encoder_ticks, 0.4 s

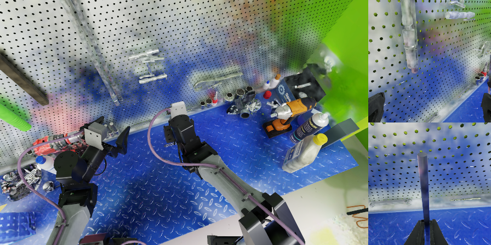R joints 33 96 61 4 9 12, 423 15 198, 79 33 -51, 33 -94 -10, 5. L joints 7 62 27 31 29 2, 360 195 280, 93 -37 -6, -37 -93 1, 89. Camera 71 -22 892, 44 -1 -90, 0 -100 1
2425,3144,2741,2095,2148,2186,5,2127,2757,2360,2397,2378,2067,89

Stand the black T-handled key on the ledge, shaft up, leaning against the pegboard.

2435,3243,2860,2199,2190,2074,0,2127,2757,2360,2397,2378,2067,89
